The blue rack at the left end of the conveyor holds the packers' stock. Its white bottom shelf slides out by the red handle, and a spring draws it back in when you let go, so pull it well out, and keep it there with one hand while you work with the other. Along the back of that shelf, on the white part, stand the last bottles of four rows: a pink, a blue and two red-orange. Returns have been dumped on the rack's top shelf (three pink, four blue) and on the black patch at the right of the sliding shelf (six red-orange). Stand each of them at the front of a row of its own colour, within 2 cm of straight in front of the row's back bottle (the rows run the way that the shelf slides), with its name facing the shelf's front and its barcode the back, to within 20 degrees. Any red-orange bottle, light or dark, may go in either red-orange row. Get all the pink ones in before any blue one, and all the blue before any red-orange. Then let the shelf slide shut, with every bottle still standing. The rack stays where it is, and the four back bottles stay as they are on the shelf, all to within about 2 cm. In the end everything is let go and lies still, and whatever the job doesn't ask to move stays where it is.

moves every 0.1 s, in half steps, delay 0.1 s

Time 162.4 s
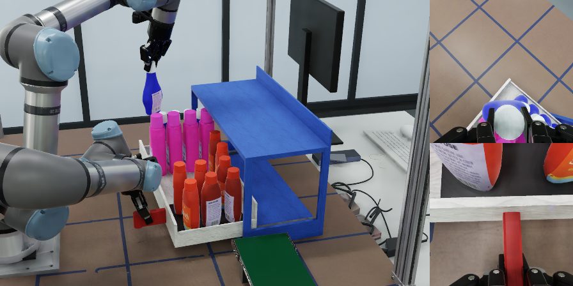C527 R448742607531595508528500404017 L443658700470594516547500588032

R502492501 L471638526499372502490
R502492501 L487642527499382502490
R502492501 L497630523499410502490
R502492501 L502618519499434502490
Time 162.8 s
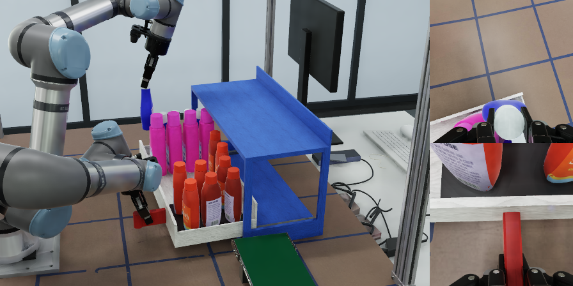C527 R448742607531595508528500404017 L438674703466594498495500600032

R502492501 L502586510499460502490
R502492501 L503558508500476500490
R502492501 L503534504500488500490
R502492501 L501520503
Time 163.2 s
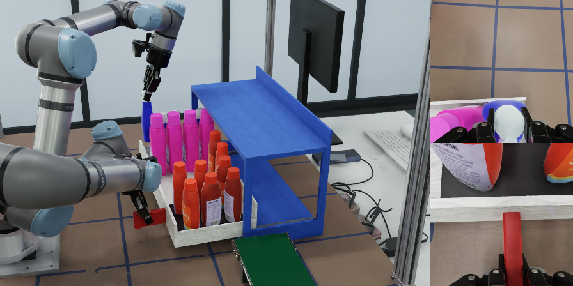C527 R448742607531595508528500404017 L438684705467594491474500596032

R502492501 L501512503
R502492501 L499508502
R502492501 L499506502
R502492501 L500502500
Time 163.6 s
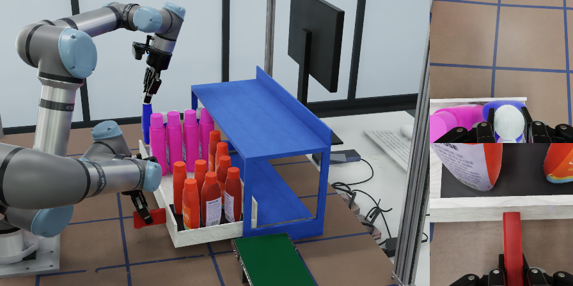C527 R448742607531595508528500404017 L438686705467594490472500596032

R502492501
R502492501
R502492501
R502492501 L504518500
R502492501 L510538503
R502492501 L510568503
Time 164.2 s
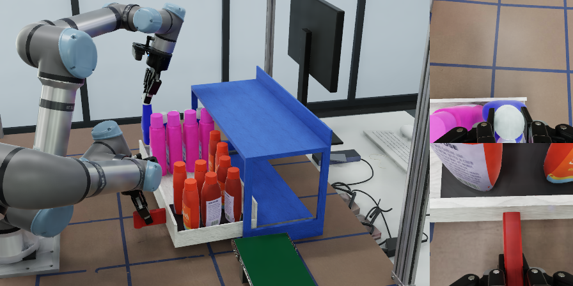C527 R448742607531595508528500404017 L438687705467594490472500596032

R502492501 L512592504
R502492501 L508594502
R502492501 L506592501
R502492501 L503574499
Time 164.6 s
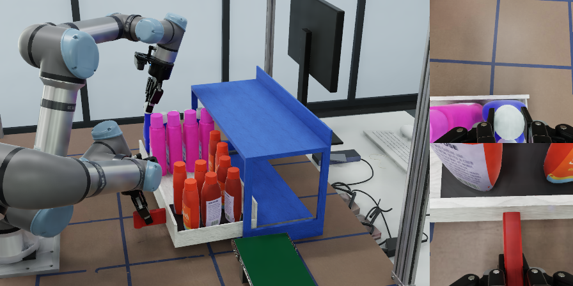C527 R448742607531595508528500404017 L439696705467594490472500596032

R502492501 L503560499
R502492501 L501540498500500500514
R502492501 L501526498500500500511
R502492501 L500516500500500500511
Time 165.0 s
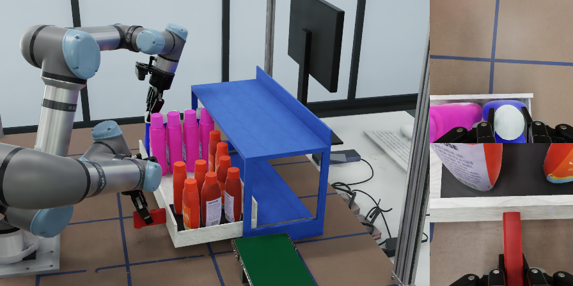C527 R448742607531595508528500404017 L440704705467594490472500596032

R502492501 L500508500500500500511
R502492501 L500504500500500500511
R502492501
R502492501
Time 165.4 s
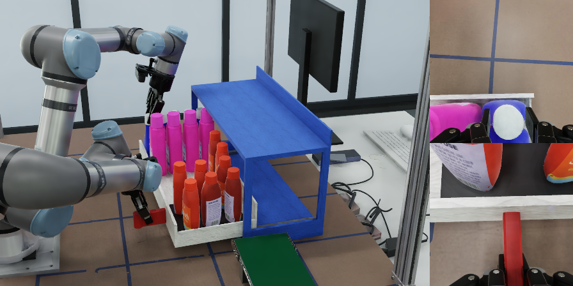C527 R448742607531595508528500404017 L440705705467594490472500596043

R502492501
R502492501
R502492501
R502492501 L507474499
R502492501 L512450499501502498500
R502492501 L512414486503508490500
R502492501 L510384471505514485500
R502492501 L508376435505524476512
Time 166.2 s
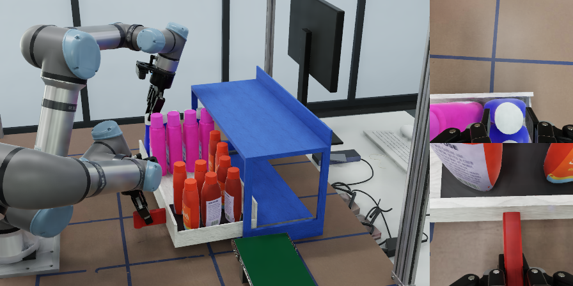C527 R448742607531595508528500404017 L440701705468594490473501596043

R502492501 L508376403507532468512
R502492501 L521406356505536467512
R502492501 L534432320505538467512
R497492501 L550466294505536471505
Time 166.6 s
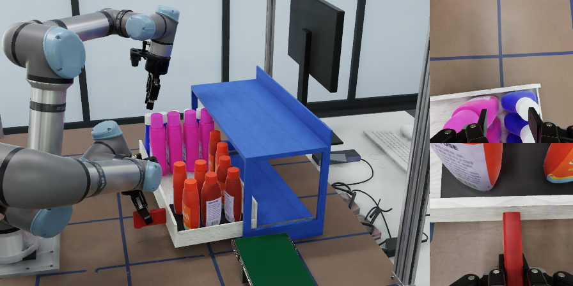C527 R448742607531595508528500404017 L442687694478598496484501599052

R492492498 L560490277504532475500
R482492496 L568508270502528479500
R472492493 L570520267501526480500
R467492490 L573526266500524482500
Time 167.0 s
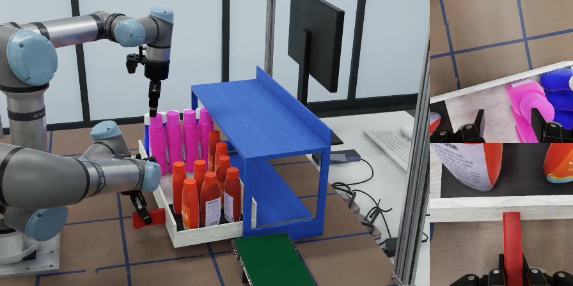C527 R448742607531595508528500404017 L449685669489599500498500600055

R462492490 L574528264499522484500
R466492492 L570530276499520484500
R470492492 L566530285500518487500
R480492495 L553536327499514488500
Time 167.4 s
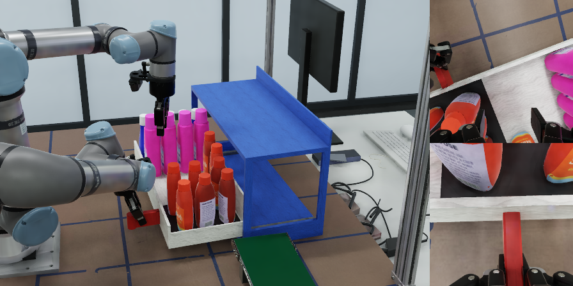C527 R444742606531595508528499404017 L458688641496600500507500600055

R486492497 L540540368500510491500
R494492499 L525532414500506496500
R497492501 L514522449
R499492502 L507512472
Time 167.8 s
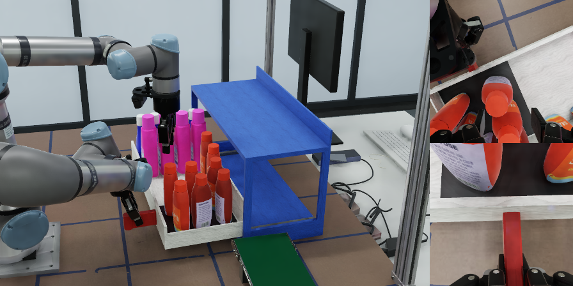C527 R442742605531595508528499404017 L463693624499600500512500599055

R499492502 L503506486
R499492502 L501502494
R499492502
R499492502
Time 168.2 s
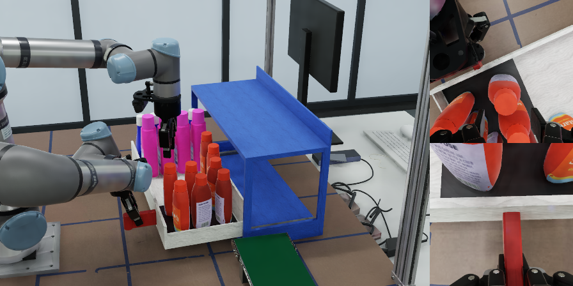C527 R441742605531595508528499404017 L464694621499600500512500599055

R499492502
R499492502
R499492502
R499492502
R499492502 L499518502
R499492502 L500538500
R499492502 L500562500
R499492502 L501580498
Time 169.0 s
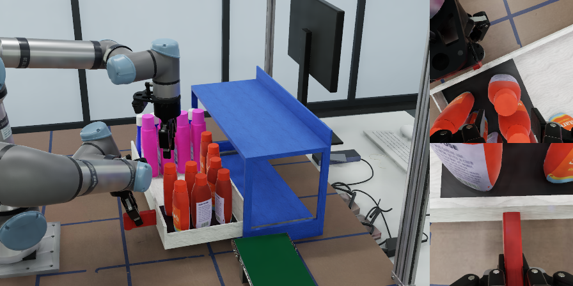C527 R441742605531595508528499404017 L464695621500600500512500599055

R499492502 L501580498
R499492502 L501574498
R499492502 L501550498500500500460
R499492502 L501530498500500500460
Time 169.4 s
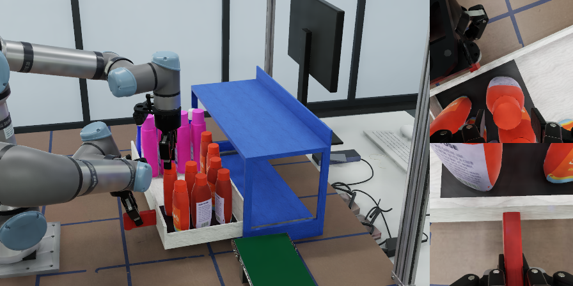C527 R441742605531595508528499404017 L464704621500600500512500599055

R499492502 L501516498500500500460
R499492502 L501508498
R499492502 L501504498500500500460
R499492502 L499504497500500500465
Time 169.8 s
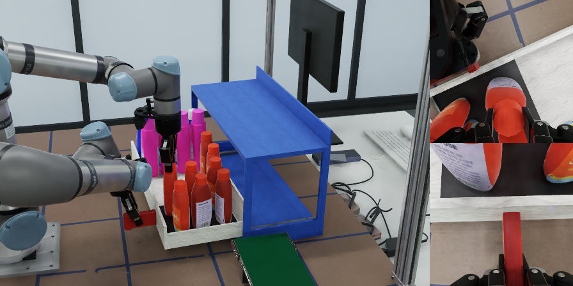C527 R441742605531595508528499404017 L464706621500600500512500599035

R499492502 L499504497500500500465
R499492502 L498504499500500500465
R499492502 L498504499
R499492502
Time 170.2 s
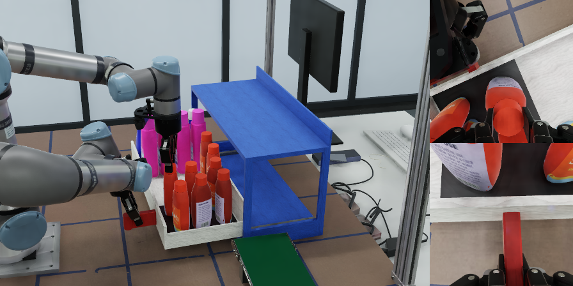C527 R441742605531595508528499404017 L464706621500600501512499599035

R499492502
R499492502 L498488499499504502490
R499492502 L497474501499508502490
R499492502 L498466513499532502490
R499492502 L499460524500556500490
R499492502 L500464540500592500490
R499492502 L500470554500620500490
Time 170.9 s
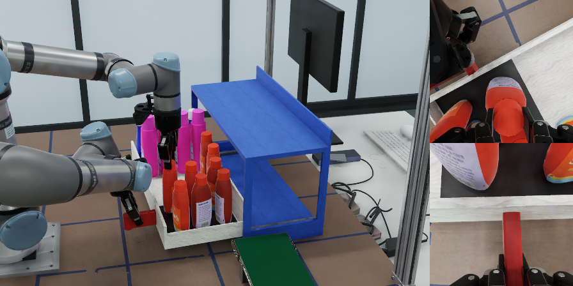C527 R441742605531595508528499404017 L464704622500600500524500597035

R499492502 L503476560500642500490
R499492502 L507480566500654500490
R499492502 L514482565500660500490
R499492502 L519482565500664500490
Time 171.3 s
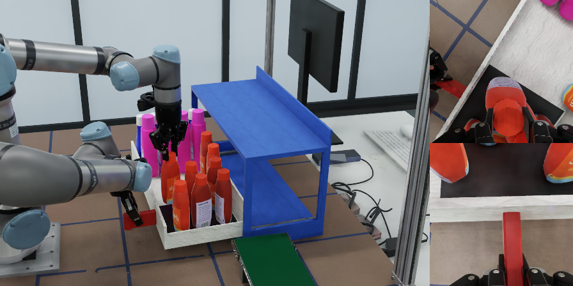C527 R441742605531595508528499404017 L464700629500600500571500571035

R499492502 L526480564500668500490
R499492502 L533480564500670500490
R499492502 L541478561500672500490
R499492502 L548476560500672500490
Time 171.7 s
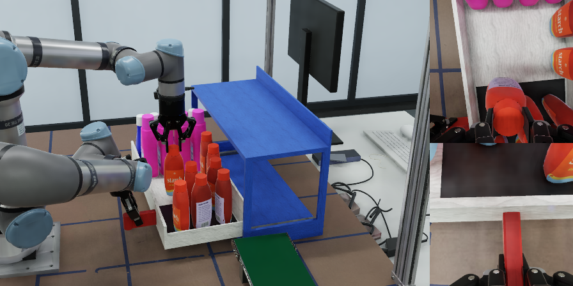C527 R441742605531595508528499404017 L467698636500600500599500512035

R499492502 L557474560500674500490
R499492502 L562472560500674500490
R499492502 L563476556500666500490
R499492502 L563480552500656500490
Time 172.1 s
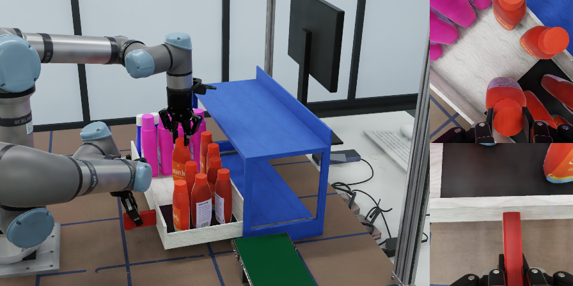C527 R441742605531595508528499404017 L473696643500600500584500446035

R499492502 L551502541500624500490
R499492502 L540522531500594500490
R499492502 L526524520500560500490
R499492502 L516520513500534500490
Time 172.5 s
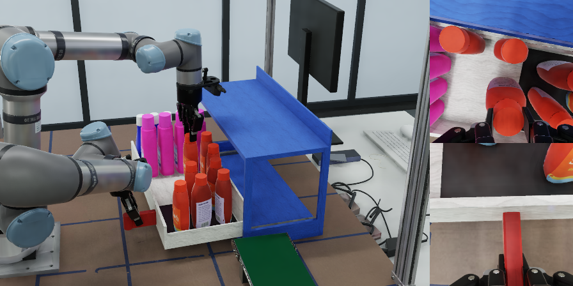C527 R441742605531595508528499404017 L479695648500600500543500410035

R499492502 L510512507500518500490
R499492502 L505506503500508500490
R499492502 L504502502
R499492502
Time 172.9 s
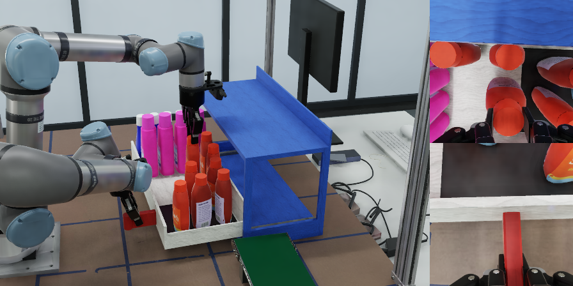C527 R441742605531595508528499404017 L480697650500600500533500406035

R499492502
R499492502
R499492502
R499492502
R499492502
R499492502 L511514501
R499492502 L522528505
R499492502 L522542505500498500490
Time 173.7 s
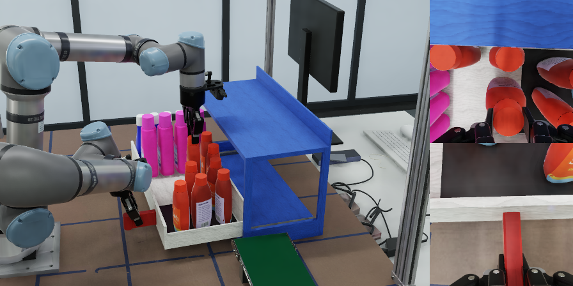C527 R441742605531595508528499404017 L481698650500600500533500406035

R499492502 L522554505
R499492502 L514552503
R499492502 L507550499
R499492502 L503538499500498500514
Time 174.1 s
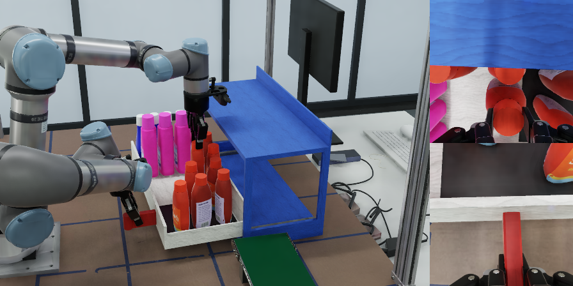C527 R441742605531595508528499404017 L484703650500600500533500406035

R499492502 L501526498500498500512
R499492502 L498516499500498500512
R499492502 L498510499499500502512
R499492502 L498506499499500502512
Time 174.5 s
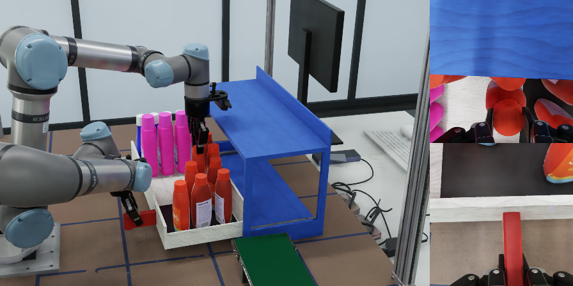C527 R441742605531595508528499404017 L484706650500600500534500406042

R499492502 L498506499
R499492502 L498504499
R499492502
R499492502
